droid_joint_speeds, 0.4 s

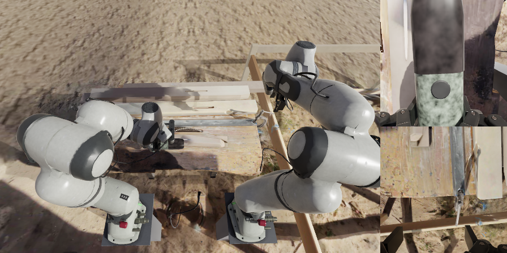R joints 18 -17 -33 -132 -11 117 -97, 444 -444 292, 0 0 -100, 100 -5 0, 88. L joints -17 -9 -8 -164 -1 155 65, 324 154 87, -1 1 -100, -100 0 1, 62. Camera -194 -1 1109, 53 -2 -85, -2 -100 1

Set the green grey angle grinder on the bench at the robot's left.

[0.00, 0.00, 0.00, 0.00, 0.00, 0.00, 0.00, 0.00, 0.32, -0.06, 0.40, -0.19, 0.16, 0.15, 0.61, 0.75]
